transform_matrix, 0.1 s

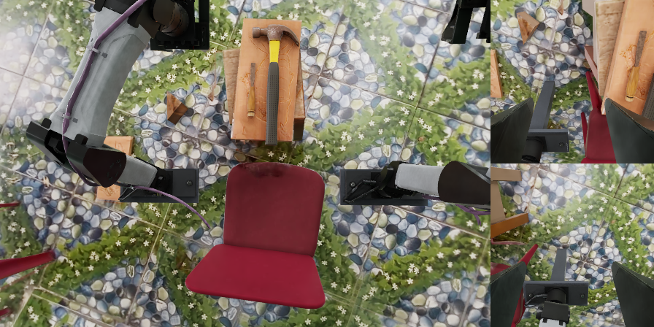R 271 -355 666, 46 0 -89, 1 -100 1, 87. L 304 183 570, 33 0 -94, -2 -100 -1, 73. Camera 0 5 1219, 7 7 -100, 1 -100 -7
right matrix: 0.885 0.007 0.465 0.271 0.009 -1.000 -0.003 -0.355 0.465 0.007 -0.885 0.666; gripper: 0.087
left matrix: 0.942 -0.024 0.334 0.304 -0.025 -1.000 -0.001 0.183 0.334 -0.007 -0.943 0.570; gripper: 0.073

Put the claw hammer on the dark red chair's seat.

left matrix: 0.945 -0.005 0.327 0.314 -0.006 -1.000 0.000 0.152 0.327 -0.002 -0.945 0.554; gripper: 0.071
